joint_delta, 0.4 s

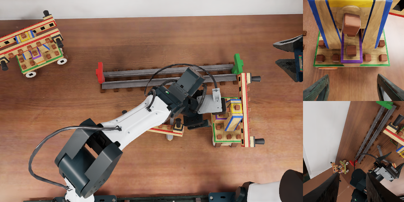R joints -18 91 126 -94 -32 53, 318 -262 415, 58 37 -73, -66 -31 -68, 38. L joints -47 112 78 -23 29 36, 270 -152 127, -2 -68 -73, -100 1 2, 67. Camera 31 29 898, 35 0 -94, -3 -100 -1

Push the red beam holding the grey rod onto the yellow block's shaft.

R406576345494536437501 L492504521503502494501
